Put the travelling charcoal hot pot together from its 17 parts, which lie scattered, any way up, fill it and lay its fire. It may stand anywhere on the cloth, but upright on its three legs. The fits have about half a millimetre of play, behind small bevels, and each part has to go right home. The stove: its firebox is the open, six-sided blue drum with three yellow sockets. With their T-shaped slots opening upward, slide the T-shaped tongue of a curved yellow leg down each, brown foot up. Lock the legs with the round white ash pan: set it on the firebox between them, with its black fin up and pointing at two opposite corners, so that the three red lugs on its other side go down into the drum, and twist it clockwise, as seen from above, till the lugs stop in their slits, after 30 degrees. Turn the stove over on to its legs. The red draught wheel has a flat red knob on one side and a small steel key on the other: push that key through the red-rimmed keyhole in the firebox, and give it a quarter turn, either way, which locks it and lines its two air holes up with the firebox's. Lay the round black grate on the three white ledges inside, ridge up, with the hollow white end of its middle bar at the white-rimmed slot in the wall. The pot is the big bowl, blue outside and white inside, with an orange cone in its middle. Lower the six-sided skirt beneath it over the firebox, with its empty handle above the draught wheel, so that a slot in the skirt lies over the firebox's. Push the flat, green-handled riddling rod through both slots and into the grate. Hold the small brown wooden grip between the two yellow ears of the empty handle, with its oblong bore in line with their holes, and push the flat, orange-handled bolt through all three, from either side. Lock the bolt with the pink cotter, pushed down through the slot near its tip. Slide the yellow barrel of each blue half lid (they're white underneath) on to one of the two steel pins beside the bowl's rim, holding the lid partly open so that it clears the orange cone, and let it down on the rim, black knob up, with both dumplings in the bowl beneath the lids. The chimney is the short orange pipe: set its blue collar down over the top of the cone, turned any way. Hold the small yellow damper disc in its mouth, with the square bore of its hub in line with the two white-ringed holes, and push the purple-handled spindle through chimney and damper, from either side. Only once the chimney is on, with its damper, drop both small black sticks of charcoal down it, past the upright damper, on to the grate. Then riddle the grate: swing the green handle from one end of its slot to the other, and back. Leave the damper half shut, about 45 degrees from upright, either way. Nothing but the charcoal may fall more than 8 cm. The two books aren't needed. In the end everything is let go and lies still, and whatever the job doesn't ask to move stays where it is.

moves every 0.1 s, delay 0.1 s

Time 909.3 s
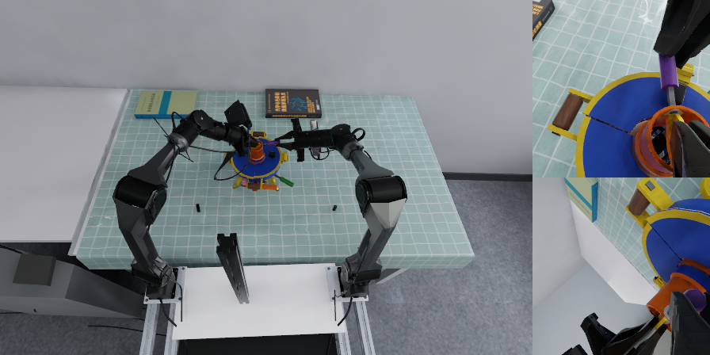C559 R510689401416547527519572433014 L493685396570568523531500405003

R498501498
R498501498
R498501498
R498501498
R498501498
R498500498
R499500498
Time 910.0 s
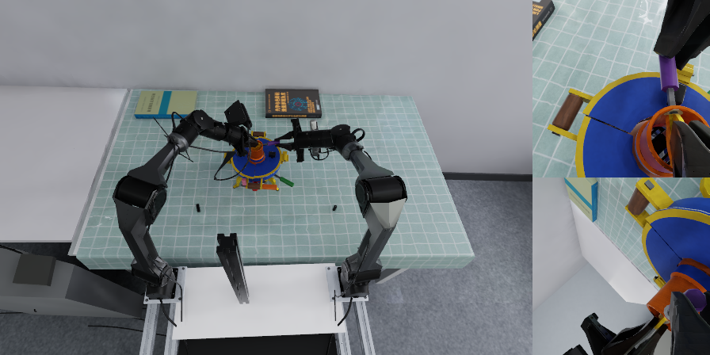C559 R510690401416547527518571432014 L493685396570568523531500405003

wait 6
R498500499
R498500499
R498500499
R497499498
R496499498
R496500498
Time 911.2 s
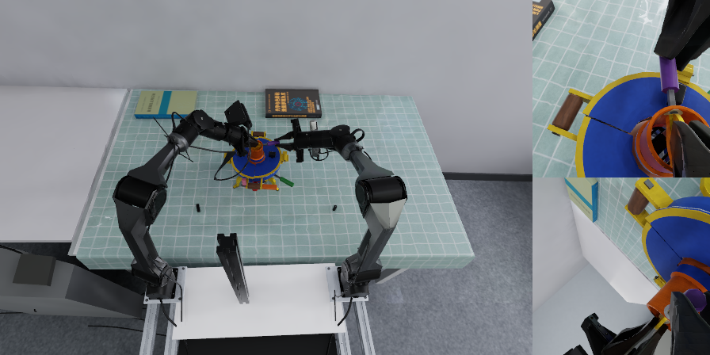C559 R509690401416547528517571432014 L493685396570568523531500405003

R496500498
R498499500
R499499500
R500499500
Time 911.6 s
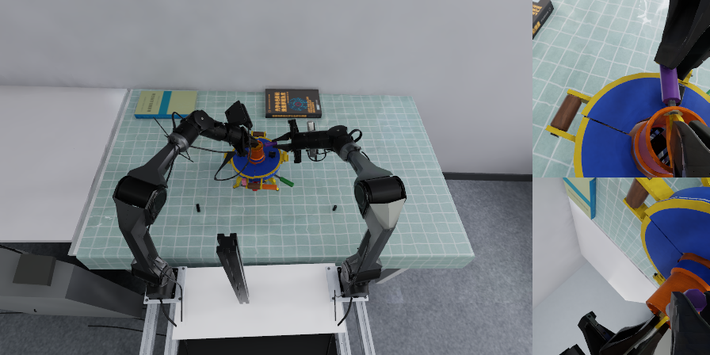C559 R507690400416547527518571432014 L493685396570568522531500405003

hold
R501499501
R502499501
R502499501
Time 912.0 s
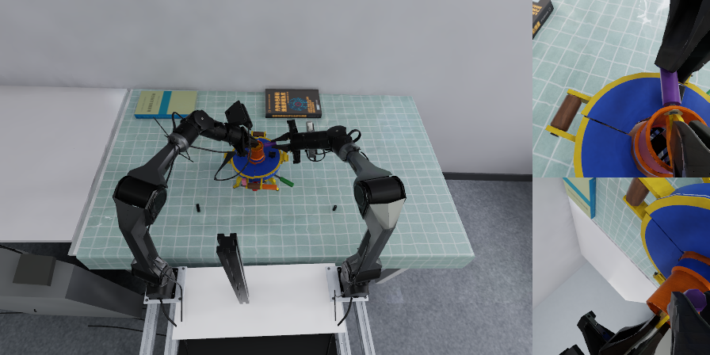C559 R506690400416547527518571432014 L493685396570568522531500405003

R503499502
R503499502
R503499502
R503499502
R503499502
R503499502
R503499502
R503499502
R503499502
R503499502
R502499501
hold
R501499501
R502499501
R500500500
R498500500500498500500
R497500500
R497499500
R497500499
R498500500
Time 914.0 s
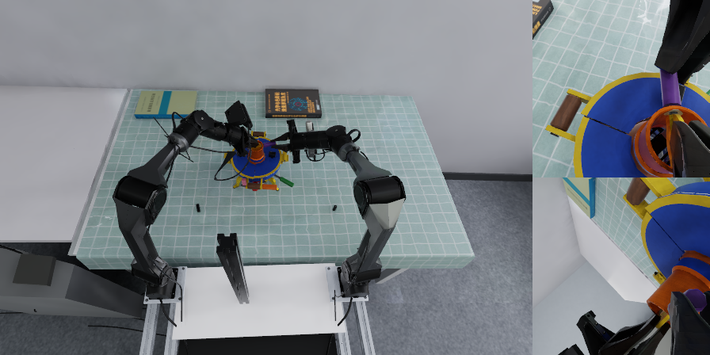C559 R506690400416547526519571432014 L493685396570568522531500405003

R498500500
R498500500
R498500500
R498500500
R498500500
R498500500
R498500500
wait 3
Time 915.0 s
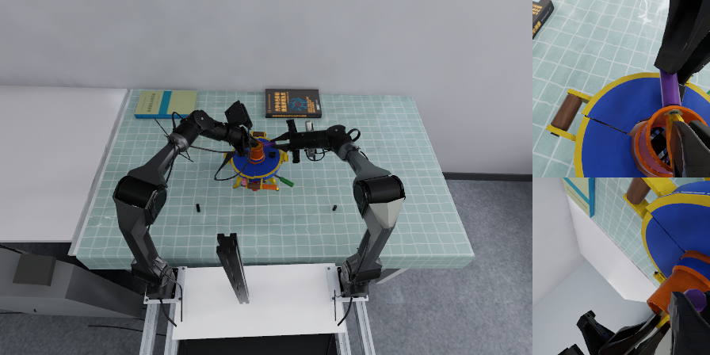C559 R506690400416547526519571432014 L493685396570568522531500405003

R499500499500500500514
R499500499500500500512
R500501500500500499506
R501502500
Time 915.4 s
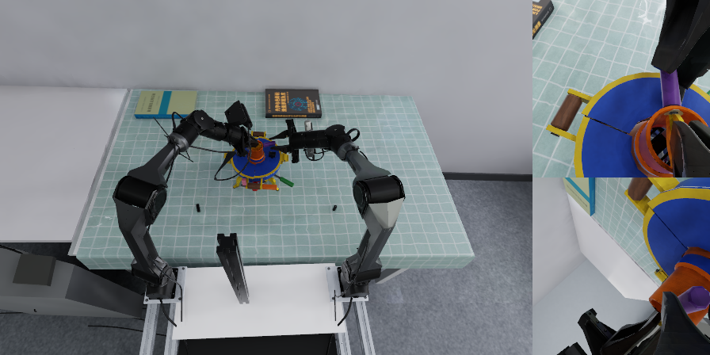C559 R505689400415546525518571432025 L493685396570568522531500405003

R502502500
R502504500
R503504500
R503504500
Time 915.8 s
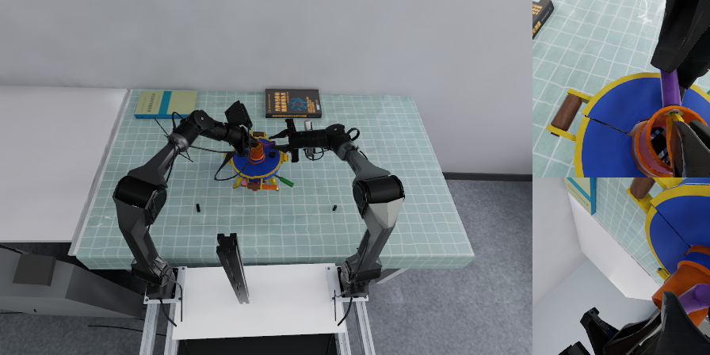C559 R505688400415546525518571432025 L493685396570568522531500405003

R506503499
R510501499
R514499498
R515498497
R515499497
R514501497
